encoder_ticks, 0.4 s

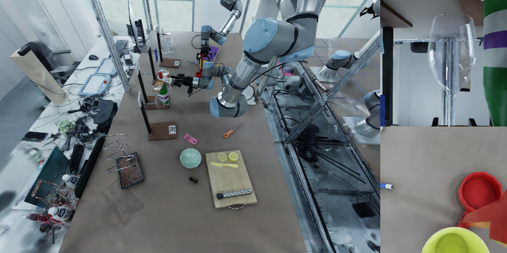R joints 32 -97 113 -51 119 -24, 303 -346 76, -4 27 -96, 99 13 0, 88. L joints -17 -141 -81 26 24 331, 570 61 193, 98 -17 0, 17 98 0, 39. Camera 403 1107 996, 1 -59 -80, -100 -4 2
2411,948,3333,1472,3398,1774,88,1853,446,1121,2340,2320,5816,39

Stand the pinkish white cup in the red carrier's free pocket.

2448,921,3398,1421,3428,1749,88,1853,446,1121,2340,2320,5816,40
